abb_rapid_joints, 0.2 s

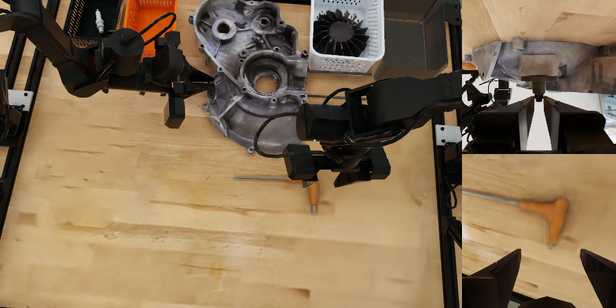R joints 7 88 49 -38 -16 88, -83 -177 69, -29 18 -94, 15 -96 -23, 61. L joints 18 110 26 64 6 2, 104 55 72, 17 -93 -34, 98 18 0, 10. Camera -303 -18 849, 32 2 -95, 9 -100 1
T_ROB_R: MoveAbsJ [6.5,88.0,49.3,-38.4,-16.4,87.6], vmax, fine, tool0;
T_ROB_R: g_MoveTo 61.1;
T_ROB_L: MoveAbsJ [17.6,109.9,25.5,64.3,6.2,2.4], vmax, fine, tool0;
T_ROB_L: g_MoveTo 10.3;

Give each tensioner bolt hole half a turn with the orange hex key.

T_ROB_R: MoveAbsJ [6.7,89.1,48.0,-35.8,-16.3,88.1], vmax, fine, tool0;
T_ROB_R: g_MoveTo 44.4;
T_ROB_L: g_MoveTo 0.0;
